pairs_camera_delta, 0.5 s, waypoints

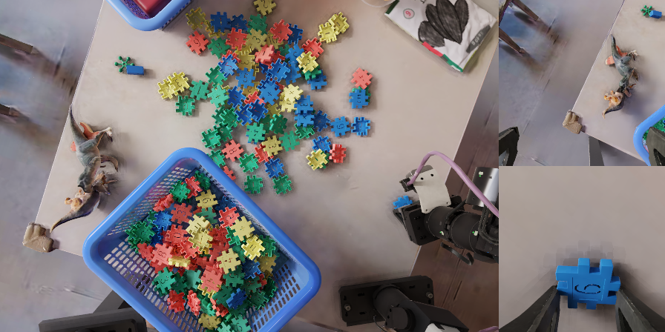R 338 95 562, -5 -5 100, 95 -32 3, 37. L -382 110 222, -11 -53 84, 99 -11 6, 90. Camera 550, 6 6 -100

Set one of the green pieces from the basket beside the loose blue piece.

R: position x=+0 y=+0 z=-4 rotation rx=+0.0 ry=+0.0 rz=+0.0 grip=+19
